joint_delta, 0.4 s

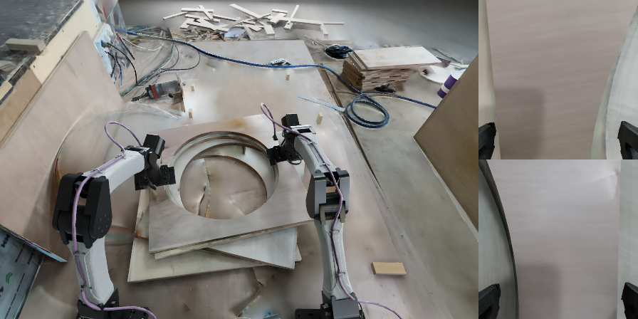R joints 8 145 135 -59 -2 -6, 566 -220 77, 33 8 -94, 26 -97 1, 89. L joints -9 117 87 -46 -6 -21, 440 261 73, 26 7 -96, 23 -97 -1, 88. Camera -106 -36 886, 64 -1 -77, 1 -100 2

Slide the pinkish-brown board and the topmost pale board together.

R506503511492496504501 L497505515486496483501
